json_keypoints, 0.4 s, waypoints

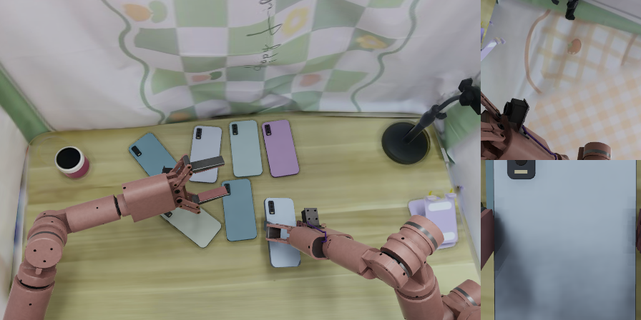R 337 -93 92, 38 37 -85, 8 -93 -37, 70. L 408 25 218, 31 -95 -7, 36 5 93, 81. Camera 144 -2 1015, 35 0 -94, 0 -100 0
{"right": {"points": [292.1, -137.0, 193.8, 333.7, -51.0, 108.5, 341.3, -134.1, 75.5]}, "left": {"points": [370.6, 139.1, 226.7, 426.2, 27.8, 265.0, 389.3, 23.0, 170.7]}}

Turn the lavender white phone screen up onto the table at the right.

{"right": {"points": [324.6, -165.1, 215.0, 384.7, -68.5, 161.6, 372.6, -119.5, 108.1]}, "left": {"points": [372.0, 135.7, 213.8, 428.3, 24.9, 252.7, 391.3, 19.4, 158.5]}}
